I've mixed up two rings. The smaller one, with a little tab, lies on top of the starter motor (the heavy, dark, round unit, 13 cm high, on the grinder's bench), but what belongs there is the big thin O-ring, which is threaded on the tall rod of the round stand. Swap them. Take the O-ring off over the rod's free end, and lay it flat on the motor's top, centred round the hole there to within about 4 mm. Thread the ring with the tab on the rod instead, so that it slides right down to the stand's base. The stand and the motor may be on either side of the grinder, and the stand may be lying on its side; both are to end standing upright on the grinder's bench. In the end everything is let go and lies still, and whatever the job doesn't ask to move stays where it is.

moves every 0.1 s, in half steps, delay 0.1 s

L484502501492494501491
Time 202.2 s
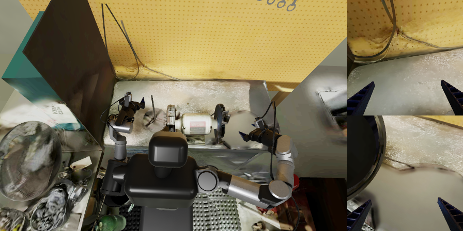C563 R613773369459561568586501551104e608716266 L436770424516527595598501483104e419793310

L468504502484490499491
L438504507472478500474e459462561
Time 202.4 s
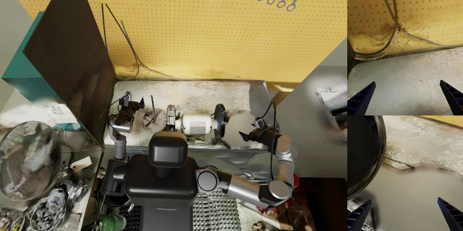C563 R613773369459561568586501551104e608716266 L433771424513533594599500486096e417791314

L416508506460468499479e452444582
L408504483470458502473
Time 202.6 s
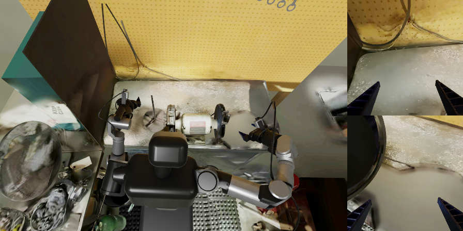C563 R613773369459561568586501551104e608716266 L427773424506543590600498494082e415788318

L411504459482450501484
L427510431498448502486
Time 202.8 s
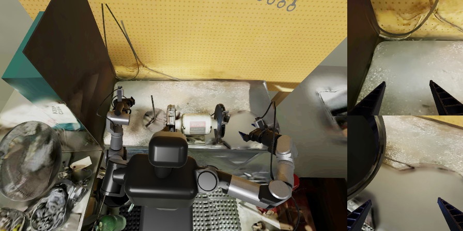C563 R613773369459561568586501551104e608716266 L416773421490551585599499512065e413785323

L440506420510446505493
L451516409515448507494e509536437
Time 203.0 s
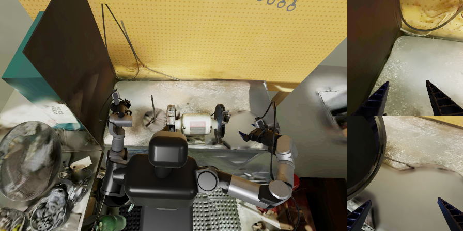C563 R613773369459561568586501551104e608716266 L406774412467549581593500537056e415787319

L457512409519450507500e511534433
L463514415517456507500
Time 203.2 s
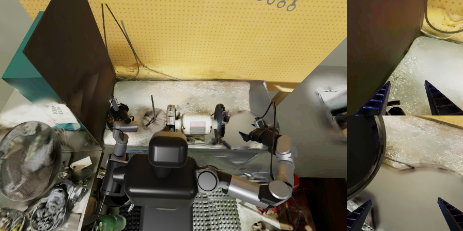C563 R613773369459561568586501551104e608716266 L402774405455544578586500550054e416790315

L470514426514462505500
L478510450510474503500
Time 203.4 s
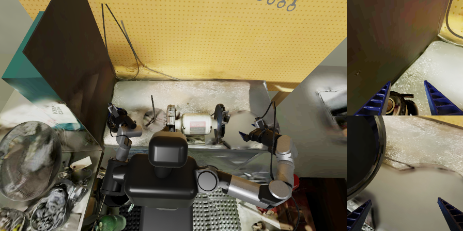C563 R613773369459561568586501551104e608716266 L398775397442538572577498564053e417793309

L488508469504484502500
L495504484502492500500
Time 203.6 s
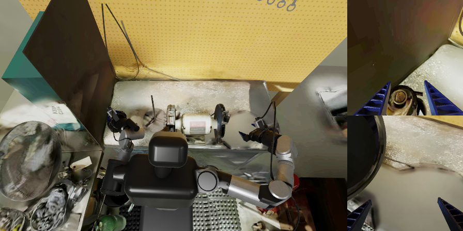C563 R613773369459561568586501551104e608716266 L396776392435535568572496570053e418794306

L500504494
hold
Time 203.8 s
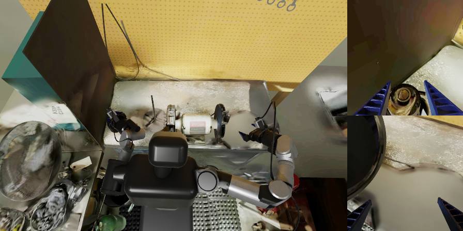C563 R613773369459561568586501551104e608716266 L396776391434534567570496571053e419794305

hold
hold
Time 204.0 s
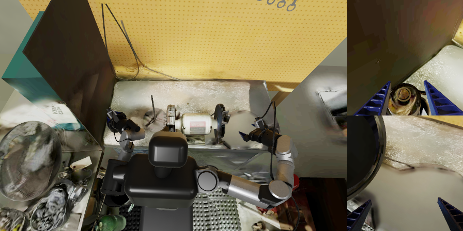C563 R613773369459561568586501551104e608716266 L396777391434535567570496571053e419794305

L501512492498506498483
L503524486496510494483
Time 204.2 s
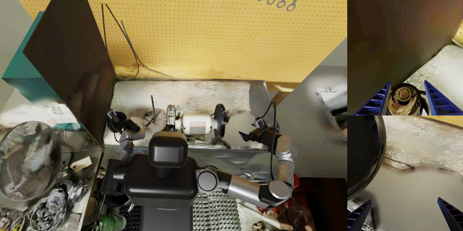C563 R613773369459561568586501551104e608716266 L396777391435535567571496571050e419794304

L501528484494510494490
L501524488496508496500
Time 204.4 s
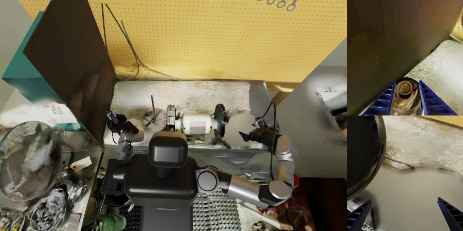C563 R613773369459561568586501551104e608716266 L396781389439539569574496567037e417795300

L500518494
L498512498
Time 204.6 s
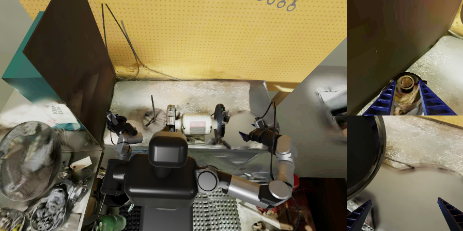C563 R613773369459561568586501551104e608716266 L396782388440539570575495566037e417795298

L500506500
L500504500
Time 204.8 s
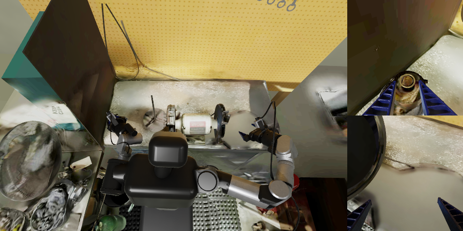C563 R613773369459561568586501551104e608716266 L396783388440539570575495566037e417795297

hold
hold
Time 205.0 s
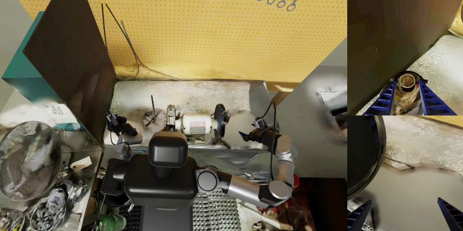C563 R613773369459561568586501551104e608716266 L396783388440539570575495566037e417795297

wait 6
L500502502
L498500504
L498502502
L498504502
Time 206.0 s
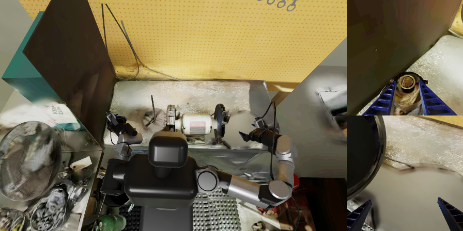C563 R613773369459561568586501551104e608716266 L396783389440539570575495566037e416795297

L498504502500500500481
L500504500500500500481
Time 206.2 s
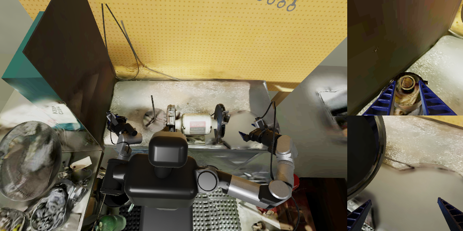C563 R613773369459561568586501551104e608716266 L396783389441539571575495566029e416795297

L498502498498498500488
L498502496498498500494
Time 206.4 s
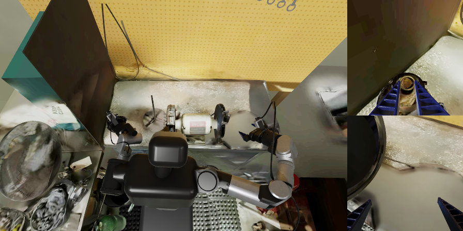C563 R613773369459561568586501551104e608716266 L396783389441538571575495566024e416795297

L500496498498498500494
L500488498500500500494
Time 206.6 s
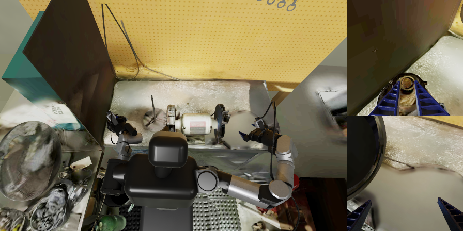C563 R613773369459561568586501551104e608716266 L396783389440539570575496566024e416795297

L505478514506500504504
L510468529511498507500
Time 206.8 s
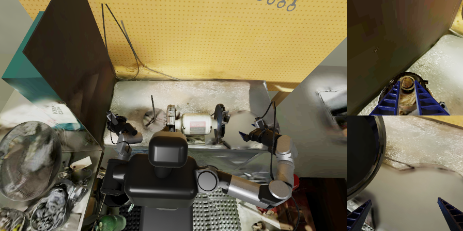C563 R613773369459561568586501551104e608716266 L396782389440539570575496566024e416795298

L513470533511500509500
L510476529511500507500
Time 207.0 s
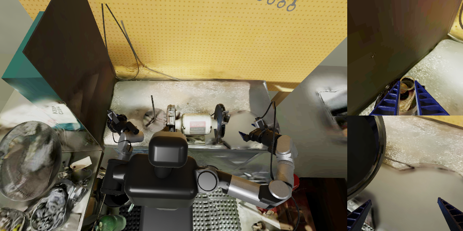C563 R613773369459561568586501551104e608716266 L397780393438534571575497567024e417795301

L505484516506500504500
L502488506
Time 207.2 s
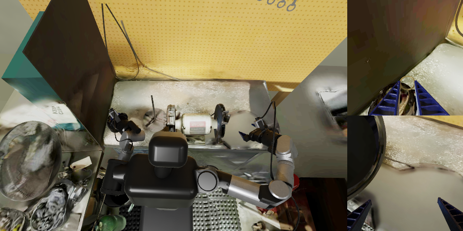C563 R613773369459561568586501551104e608716266 L398779394438532571574497567024e417795302

L500490502
L500492502
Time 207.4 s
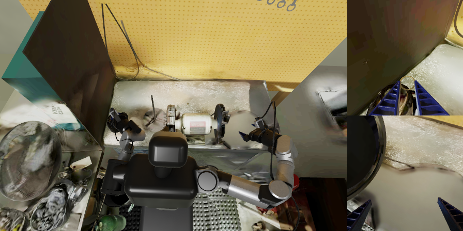C563 R613773369459561568586501551104e608716266 L398779394438532571575497567024e417795302

L500490502
L500490502
L500490502
L500492502
L500492500
L500492500
L500492500
L500494500
L500494500
L500494500
L500494500
L500494500
L500494500
L500496502
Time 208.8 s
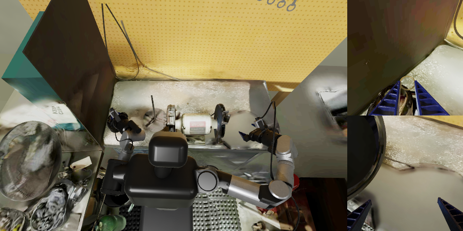C563 R613773369459561568586501551104e608716266 L398778394438532572575496567024e417795302

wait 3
L511502513502504500500
L522506522502510502500
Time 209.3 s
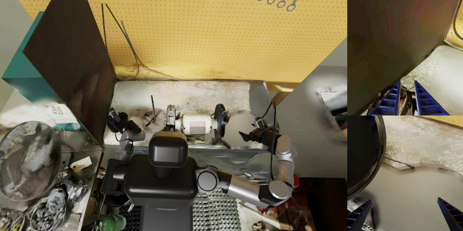C563 R613773369459561568586501551104e608716266 L398778395438531572575496566024e417795302

L548518548500522502500
L565526567500530504500
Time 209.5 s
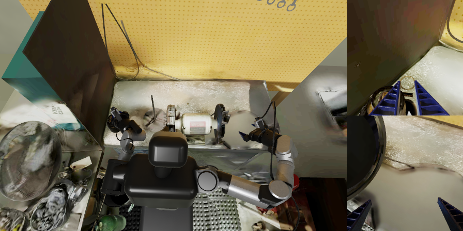C563 R613773369459561568586501551104e608716266 L402778398442530576578495562024e417795302

L583532560502540504500e462490497
L594538545500548504500e447488484
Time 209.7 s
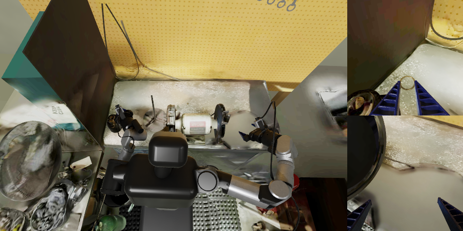C563 R613773369459561568586501551104e608716266 L409781406451529583585495552024e415794302

L592542517496552506500
L590540497496554504500
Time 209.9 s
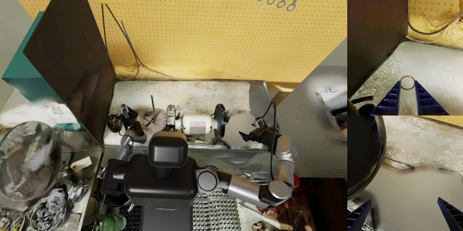C563 R613773369459561568586501551104e608716266 L422786410471528592595497531024e408792299

L587538477496554504500
L586538467494554502500
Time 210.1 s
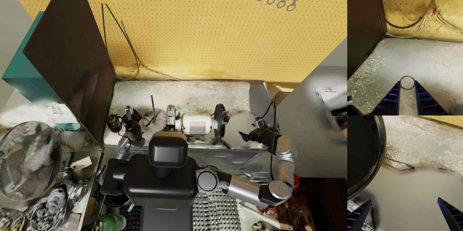C563 R613773369459561568586501551104e608716266 L429789409485529595599498516024e403791295

L585540461494554502500
L581536462496554502500
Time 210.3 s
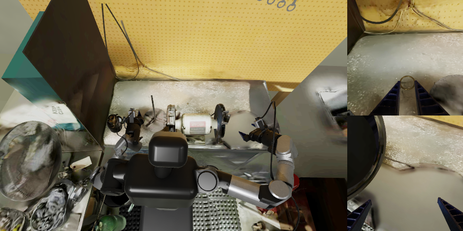C563 R613773369459561568586501551104e608716266 L438792406504530595600499496024e396787291

L579542460494554502500
L573544462494550504500
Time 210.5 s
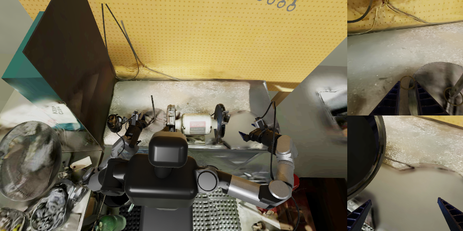C563 R613773369459561568586501551104e608716266 L447796402523532592597499476024e388783290

L544550475496530504500e478480498
L519552490498514502500
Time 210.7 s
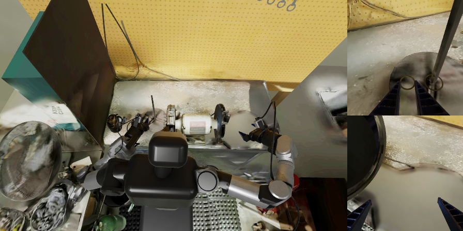C563 R613773369459561568586501551104e608716266 L454800398537533587592500461024e384778290

L504544496
L500530498
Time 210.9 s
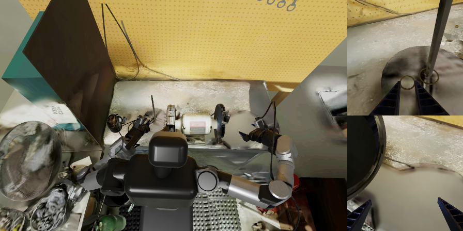C563 R613773369459561568586501551104e608716266 L456805398540534585591500458024e384779289

L500514498
L500508498
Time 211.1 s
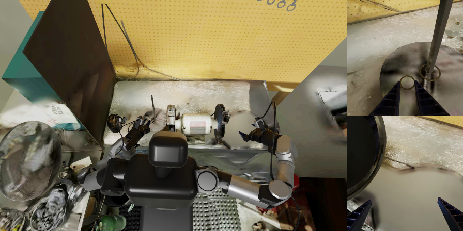C563 R613773369459561568586501551104e608716266 L456807398540534585591500458024e384779289

L500502498500500500528
L500502498500500500528
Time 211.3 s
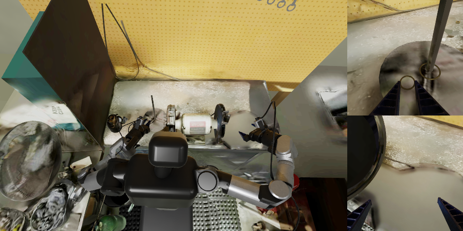C563 R613773369459561568586501551104e608716266 L456807398540534585591500458028e384779288

L506492496498500500519
L510482493
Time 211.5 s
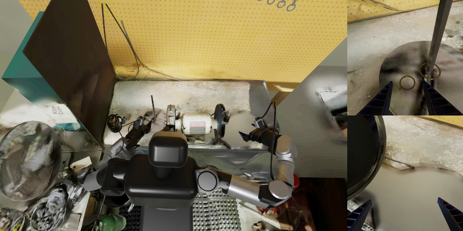C563 R613773369459561568586501551104e608716266 L456807397540534585591500458049e384779288

L529480482494504502500
L542488473490506505500
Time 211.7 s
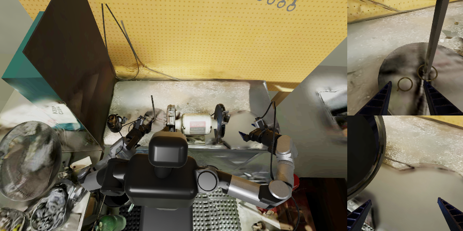C563 R613773369459561568586501551104e608716266 L457805396540536585591500458051e384779290

L542488475494506504500
L533490481496506502500
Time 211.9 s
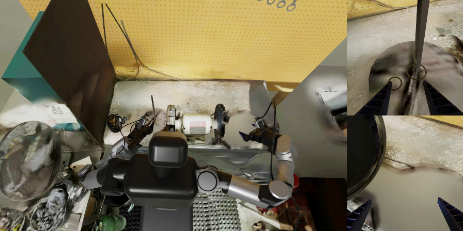C563 R613773369459561568586501551104e608716266 L461804394541539583590500456051e384779292

L517496491
L506498498
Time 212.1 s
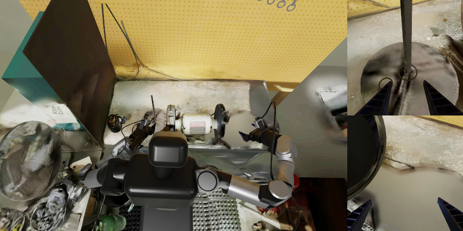C563 R613773369459561568586501551104e608716266 L464804392542540582589500454051e385779293

hold
hold
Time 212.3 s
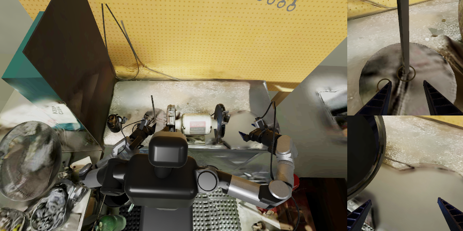C563 R613773369459561568586501551104e608716266 L464804392542540581589500454051e385779293

L502502504500506500500
L505504512500514500500
L506508522500522500500
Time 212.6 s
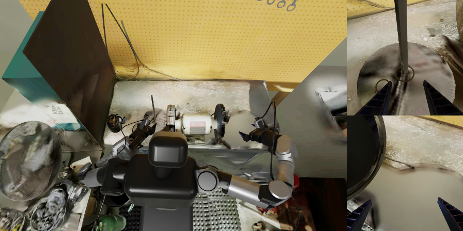C563 R613773369459561568586501551104e608716266 L465804392545540580587500451051e383778295

L506508528500526502500
L502512526502522502500
